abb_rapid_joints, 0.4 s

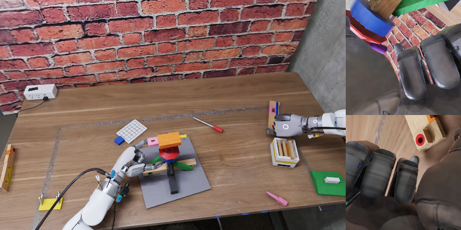R joints -4 -65 -70 -53 -108 21 -54, 594 -486 36, 63 -30 -71, -43 -90 0, 62, tips -66 -130 232, -63 -203 233, -26 -147 133, -5 -150 127, 11 -158 120. L joints 49 40 41 -74 -10 -46 8, 490 51 125, 1 -96 -26, 100 1 -1, 73, tips -84 127 218, -84 214 217, -34 149 119, -14 153 120, 4 157 115. Camera 41 66 873, 64 -10 -76, -15 -99 0
T_ROB_R: MoveAbsJ [-4.3,-65.3,-70.4,-53.4,-108.3,20.7,-53.7], vmax, fine, tool0;
T_ROB_R: g_MoveTo 62.3;
T_ROB_R: Set_thumb [-66.0,-129.5,232.4];
T_ROB_R: Set_index [-62.7,-203.1,232.9];
T_ROB_R: Set_middle [-26.2,-147.2,132.5];
T_ROB_R: Set_ring [-5.1,-150.0,127.0];
T_ROB_R: Set_little [11.4,-158.2,120.4];
T_ROB_L: MoveAbsJ [48.8,39.7,41.3,-73.9,-9.6,-45.6,8.4], vmax, fine, tool0;
T_ROB_L: g_MoveTo 73.5;
T_ROB_L: Set_thumb [-83.6,126.6,217.7];
T_ROB_L: Set_index [-83.5,213.6,217.4];
T_ROB_L: Set_middle [-33.8,149.3,119.4];
T_ROB_L: Set_ring [-14.3,153.1,119.5];
T_ROB_L: Set_little [3.8,157.1,114.7];

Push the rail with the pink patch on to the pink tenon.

T_ROB_R: MoveAbsJ [-1.2,-57.6,-71.3,-41.9,-111.5,20.7,-57.2], vmax, fine, tool0;
T_ROB_R: g_MoveTo 64.9;
T_ROB_R: Set_thumb [-65.8,-130.2,232.4];
T_ROB_R: Set_index [-62.7,-203.0,232.9];
T_ROB_R: Set_middle [-26.2,-147.2,132.4];
T_ROB_R: Set_ring [-5.1,-149.9,127.1];
T_ROB_L: g_MoveTo 75.9;
T_ROB_L: Set_thumb [-83.6,126.8,217.7];
T_ROB_L: Set_index [-83.3,213.2,217.4];
T_ROB_L: Set_middle [-33.8,149.2,119.5];
T_ROB_L: Set_little [3.8,157.2,114.6];
